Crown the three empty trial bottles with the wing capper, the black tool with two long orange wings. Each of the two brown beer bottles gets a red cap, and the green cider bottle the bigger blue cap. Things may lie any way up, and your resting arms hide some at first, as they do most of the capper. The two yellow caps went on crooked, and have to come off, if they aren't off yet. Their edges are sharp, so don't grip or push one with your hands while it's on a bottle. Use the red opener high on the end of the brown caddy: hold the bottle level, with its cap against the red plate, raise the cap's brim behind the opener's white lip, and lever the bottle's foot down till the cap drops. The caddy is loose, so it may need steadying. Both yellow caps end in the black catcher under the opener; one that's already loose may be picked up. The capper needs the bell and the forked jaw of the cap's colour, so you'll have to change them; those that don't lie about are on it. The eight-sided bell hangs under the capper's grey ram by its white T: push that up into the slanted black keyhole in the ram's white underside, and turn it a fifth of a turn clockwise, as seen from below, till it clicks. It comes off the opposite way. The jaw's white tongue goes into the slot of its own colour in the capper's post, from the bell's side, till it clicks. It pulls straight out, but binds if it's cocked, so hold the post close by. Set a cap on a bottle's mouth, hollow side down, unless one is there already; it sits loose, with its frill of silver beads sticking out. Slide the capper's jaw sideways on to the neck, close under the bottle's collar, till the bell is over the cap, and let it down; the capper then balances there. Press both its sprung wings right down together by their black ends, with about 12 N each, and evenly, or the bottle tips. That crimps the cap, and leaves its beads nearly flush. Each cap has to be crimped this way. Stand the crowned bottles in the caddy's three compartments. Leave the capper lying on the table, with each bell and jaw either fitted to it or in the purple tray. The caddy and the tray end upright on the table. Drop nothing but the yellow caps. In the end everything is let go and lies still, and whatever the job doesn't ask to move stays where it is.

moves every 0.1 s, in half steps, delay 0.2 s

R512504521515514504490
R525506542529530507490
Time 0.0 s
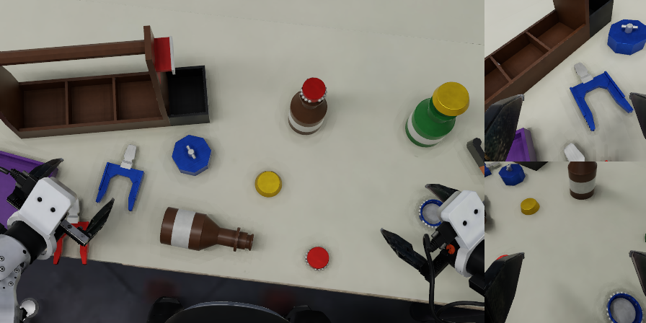C575 R552718291438550560573510567084e573696219 L448725302544551574579516441082e430701220

R543508560543550509481
R553506567551560509485
R560504568551566509482
R559502566547566509488
R553502561535556506494
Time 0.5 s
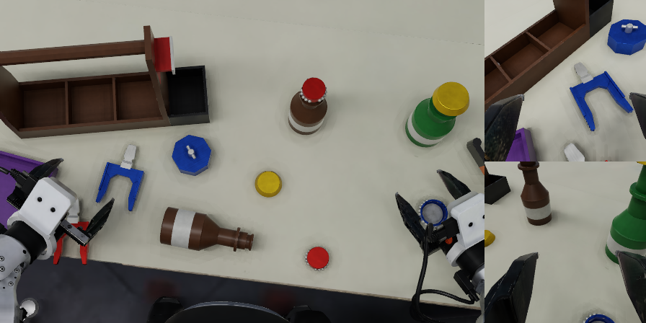C575 R559720302458527587590503543059e564706218 L448725302544551574579516441082e430701220

R544504554526548503500
R526502533514526501500
R505500513506510499500
R496496504
R492494505
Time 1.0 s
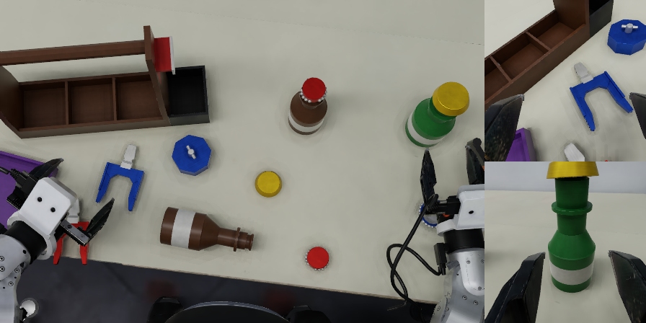C575 R570721313492505600600502508050e553713224 L448725302544551574579516441082e430701220

R490494503
R490494503
R490494503
R492494503
R494496503
R496498502
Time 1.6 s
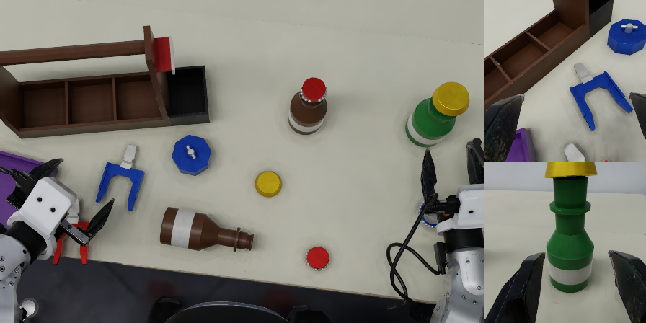C575 R569721313493505600600502507050e553713224 L448725302544551574579516441082e430701220

hold
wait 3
R499500524
R497500549
R497506563
R498514561
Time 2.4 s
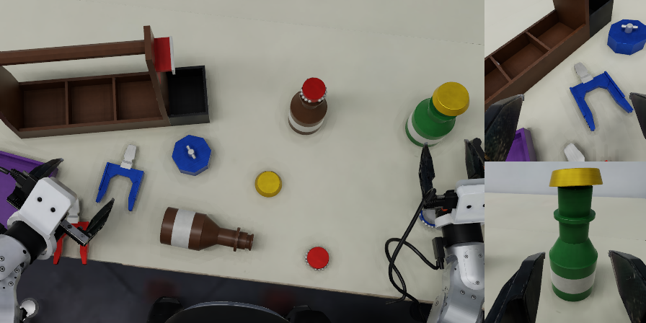C575 R568720316492503600600501508050e553713227 L448725302544551574579516441082e430701220

R501514546
R502514534
R502512520
R501508514
R501506506498500500460
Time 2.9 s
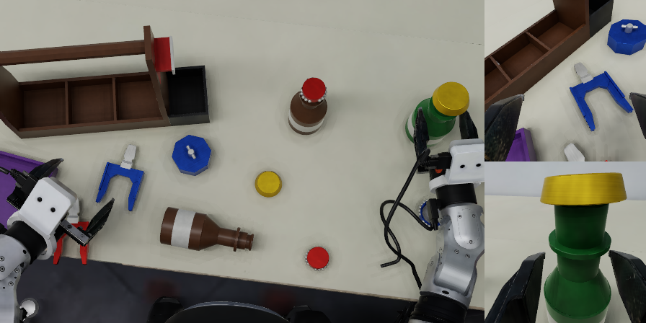C575 R567720328492504600600502508050e554711238 L448725302544551574579516441082e430701220

R500504504498500500460
R500500502498500500466
R500500502498500500467
R500500502500500500467
R500500502500500500467
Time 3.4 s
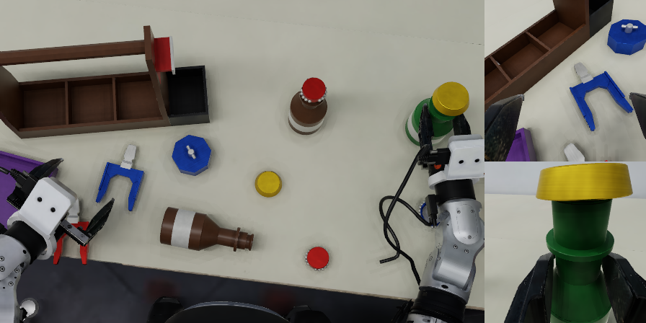C575 R567721329492505600600502508034e554711239 L448725302544551574579516441082e430701220

R494470503500500496490
R488440503499500492490
R447416510503494468490
R412396519510490447490
R384410522511490430490
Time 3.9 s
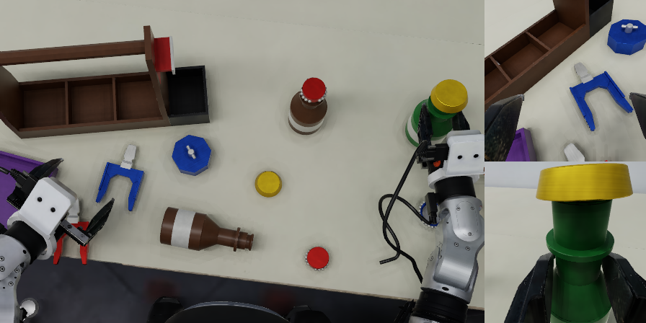C575 R566719329493510599600498507034e554711239 L448725302544551574579516441082e430701220

R382426523510494423490
R382440521513496418490
R381450519513496418490
R391458518516496420490
R399460519518496422490
